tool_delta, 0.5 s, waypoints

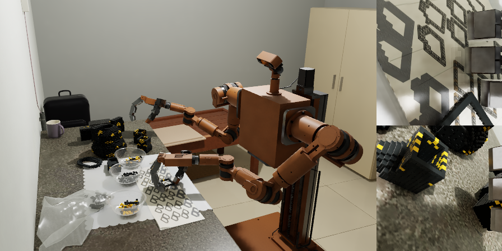R -276 730 2092, -14 86 -49, 67 -28 -69, 75, tips -131 -44 139, -176 -129 132, -155 -159 128, -130 -185 116. L -86 853 1523, 11 99 -10, -69 1 -72, 44, tips -133 58 131, -150 119 119, -112 135 124, -88 160 115. Base. Head -9 43. Camera 868, 0 34 94, 100 0 0

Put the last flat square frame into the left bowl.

R500500500500500500499t500500500i500500500r500500500 L514499406491497500499t500500500i500500500m501499500 B500500500
